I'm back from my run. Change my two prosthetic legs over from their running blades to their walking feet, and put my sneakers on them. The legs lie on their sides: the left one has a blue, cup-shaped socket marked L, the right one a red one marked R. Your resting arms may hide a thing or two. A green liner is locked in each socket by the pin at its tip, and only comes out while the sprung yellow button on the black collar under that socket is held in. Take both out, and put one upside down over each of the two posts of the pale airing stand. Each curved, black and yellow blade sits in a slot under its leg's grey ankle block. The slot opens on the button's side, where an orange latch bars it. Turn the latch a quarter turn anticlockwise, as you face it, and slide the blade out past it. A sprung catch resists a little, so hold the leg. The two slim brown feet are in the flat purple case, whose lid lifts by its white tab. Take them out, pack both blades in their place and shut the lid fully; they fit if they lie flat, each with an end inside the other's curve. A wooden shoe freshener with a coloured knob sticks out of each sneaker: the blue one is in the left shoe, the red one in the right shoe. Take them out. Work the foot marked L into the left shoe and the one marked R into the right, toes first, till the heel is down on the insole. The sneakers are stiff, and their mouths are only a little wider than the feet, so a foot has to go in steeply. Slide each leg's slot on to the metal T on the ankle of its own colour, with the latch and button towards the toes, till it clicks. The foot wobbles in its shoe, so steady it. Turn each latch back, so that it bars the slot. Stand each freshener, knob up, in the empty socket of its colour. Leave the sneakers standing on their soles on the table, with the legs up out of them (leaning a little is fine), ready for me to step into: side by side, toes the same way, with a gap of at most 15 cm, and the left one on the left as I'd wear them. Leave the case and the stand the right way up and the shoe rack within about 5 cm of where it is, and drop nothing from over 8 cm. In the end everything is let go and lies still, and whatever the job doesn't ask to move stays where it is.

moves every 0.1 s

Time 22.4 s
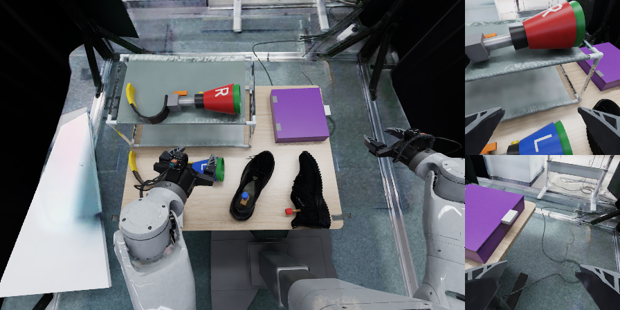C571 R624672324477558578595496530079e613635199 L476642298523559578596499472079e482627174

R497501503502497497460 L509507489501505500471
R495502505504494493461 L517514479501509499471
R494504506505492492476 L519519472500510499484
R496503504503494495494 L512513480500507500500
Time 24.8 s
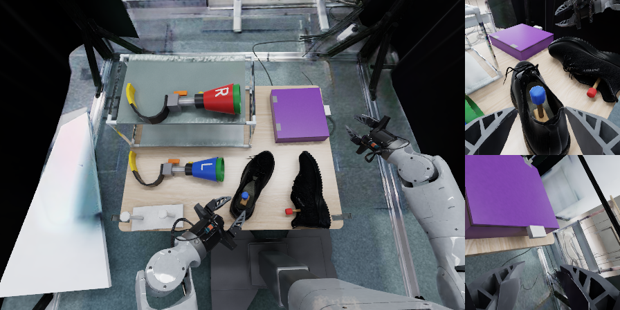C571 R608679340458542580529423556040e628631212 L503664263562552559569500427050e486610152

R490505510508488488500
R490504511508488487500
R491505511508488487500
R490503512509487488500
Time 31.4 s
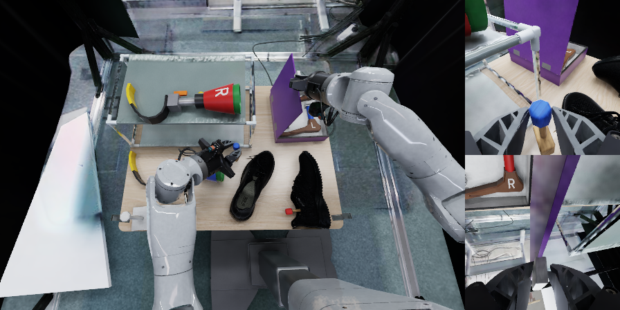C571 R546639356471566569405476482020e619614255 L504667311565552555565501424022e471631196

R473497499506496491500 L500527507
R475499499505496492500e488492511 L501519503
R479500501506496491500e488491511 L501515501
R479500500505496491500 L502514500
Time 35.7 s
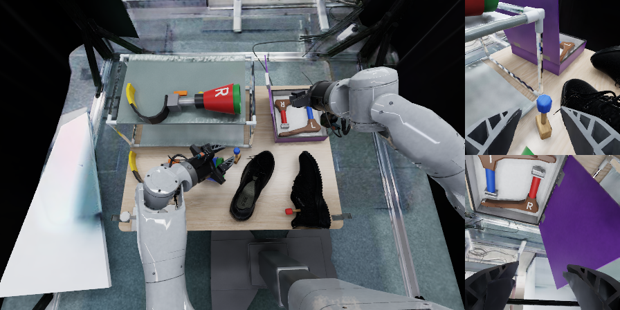C571 R551637341479579558405498468060e627605259 L497667306565553555565499424041e469629193

R519496493495500495525e518475509 L499499499
R520496492496501493512
R524501481491501490500
R521499484492501491500e511476507
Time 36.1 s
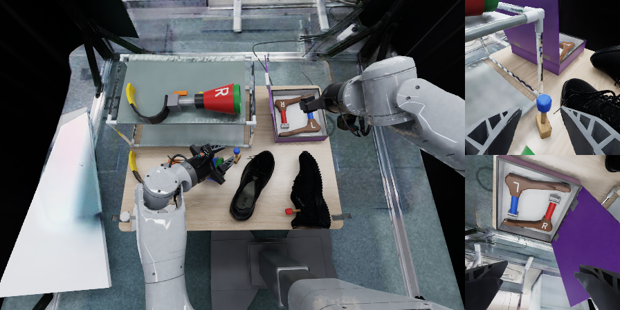C571 R560637336489586549405505470078e632597261 L497667306565553555565499424041e469629193

R519502482492502491500e509472509
R523505477491504487500
R515504483493503491500
R508508481493503493500e501471510
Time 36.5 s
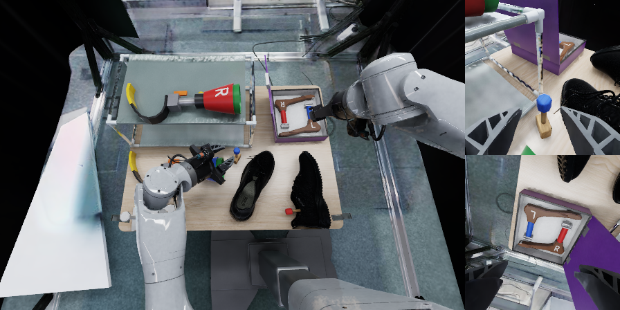C571 R567639327503592538404514475078e634588264 L497667306565553555565500424041e469629193

R510515473490505490500e499457515
R511510482493503491500
R503513486495503494500
R496524479492505495500e485489510
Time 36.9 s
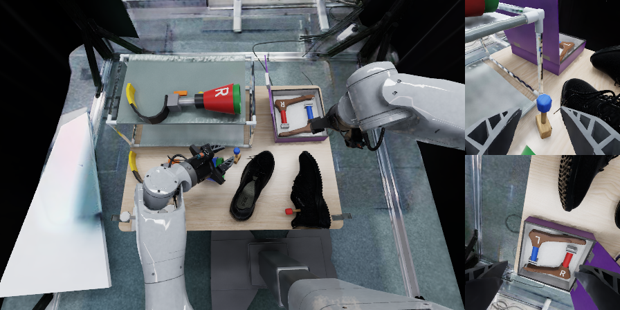C571 R570645318514595526404520479078e633578269 L497667306565553555565500424041e469629193

R493529475491505494500e481491511
R497516487496503496500
R495518487496502497500
R492525482493505497500e482497507
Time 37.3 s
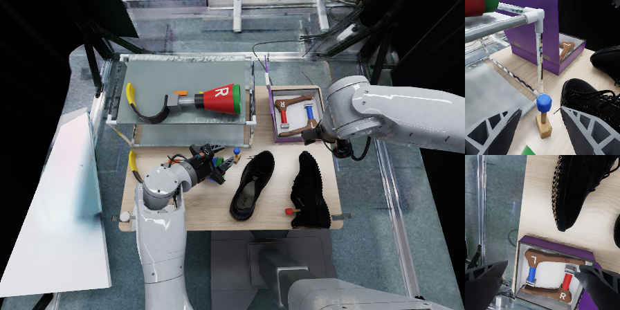C571 R567654311520596516404523484078e627577272 L497667306565553555565500424041e469629193

R489530477492505498500e479496509
R494519487496503497500
R495516488496502498500
R494517488495503498500
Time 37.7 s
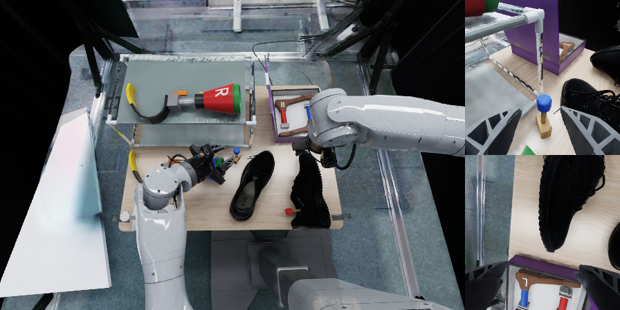C571 R564661305524597508404525488078e620576274 L497667306565553555565500424041e469629193

R495517488495503498500e484491506
R496514489497502499500e485485506
R500508496499501498500
R499507496
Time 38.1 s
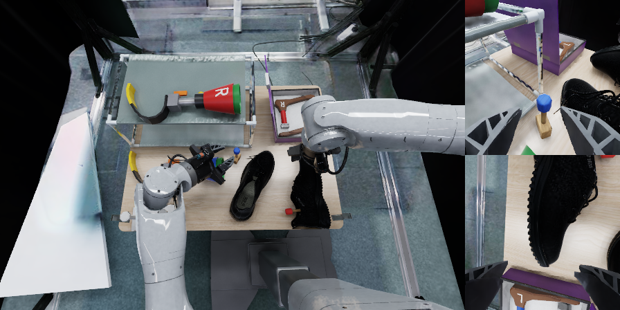C571 R563666302525597503404525490078e616574276 L497667306565553555565500424041e469629193

R497507495498501499500e489490504
R498507494e487486504
R500504499
R500504498499500499500
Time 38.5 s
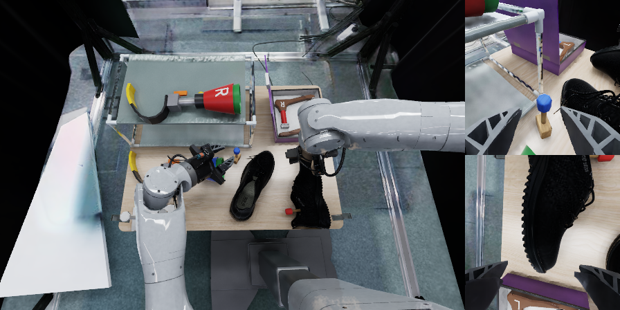C571 R562668300526597501404526491078e612571277 L497667306565553555565500424041e469629193

R498505496e489491502
R499506496499501499500e488488503
R501502501
hold
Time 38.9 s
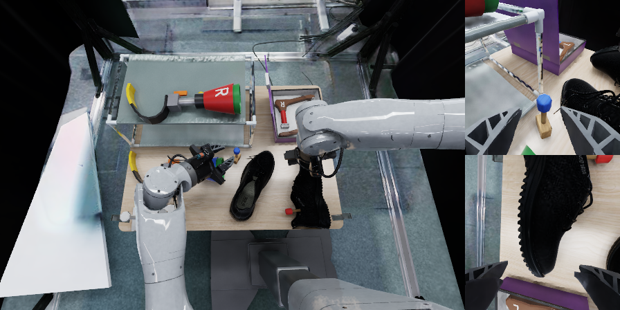C571 R562669299527596500404527491078e610568277 L497667306565553555565500424041e469629193

hold
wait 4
R504513499500498501500
R507523498500497502500
R508520496
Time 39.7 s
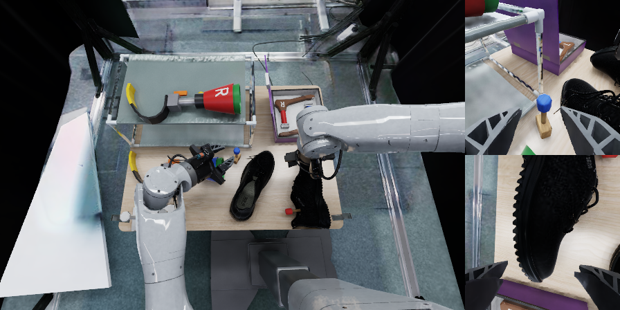C571 R563675299525597501404525489078e610570277 L497667306565553555565500424041e469629193

R507516497
R505516499
R505516498
R503510498
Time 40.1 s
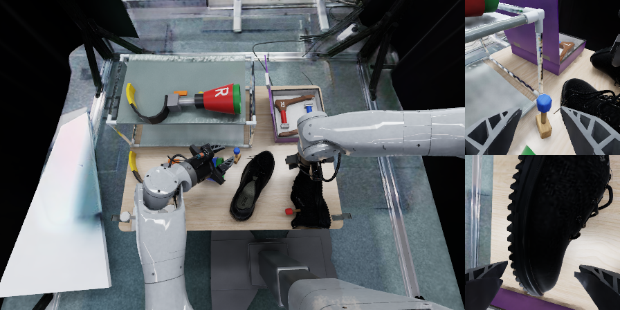C571 R565680299525597501404525489078e610573277 L497667306565553555565500424041e469629193

R502508498
R502508499
R503509499
R502508499
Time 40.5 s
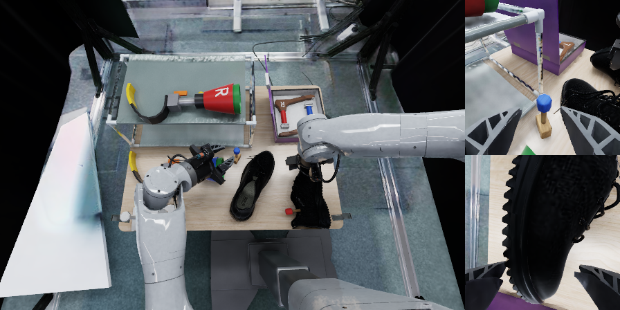C571 R565683299525597501404525489078e610575277 L497667306565553555565500424041e469629193

R502508499
R502508499
R502506498
R501503498500499501460
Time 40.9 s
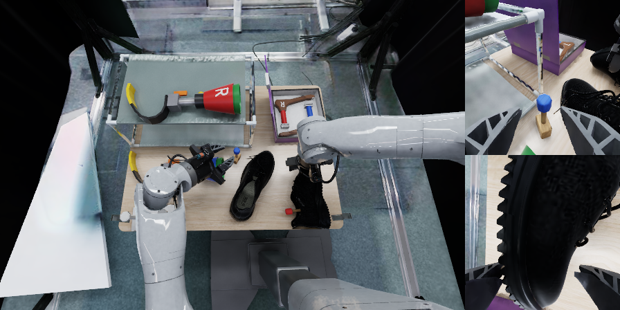C571 R566685299525597501404525489071e610576276 L497667306565553555565500424041e469629193

R500502499500499501460
R501501499500500500460
R501501499500500500460
R501501499500500500460
